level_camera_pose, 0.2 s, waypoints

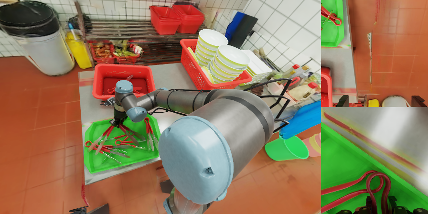R -128 748 331, -13 98 -16, 61 21 76, 25. L -437 341 159, -15 88 45, -94 1 -34, 87. Camera 776, 14 83 54, 99 -17 0
R468687333487598484561521576025 L391585290485588545406501466087

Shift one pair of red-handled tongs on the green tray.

R468686333487598484561521576000
